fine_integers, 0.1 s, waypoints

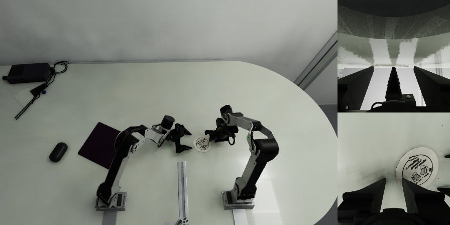R 297 -224 17, 1 26 -97, 1 97 26, 31. L 298 -98 12, -1 -86 -51, 100 -1 0, 78. Camera -150 47 1004, 54 -3 -84, -2 -100 2
29661,-22375,1666,150,31108,4103,3121,29802,-9840,1179,15998,15787,-9164,7829

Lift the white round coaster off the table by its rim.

29659,-22371,1109,296,31100,4044,2990,29844,-9772,664,15973,15813,-9134,7714
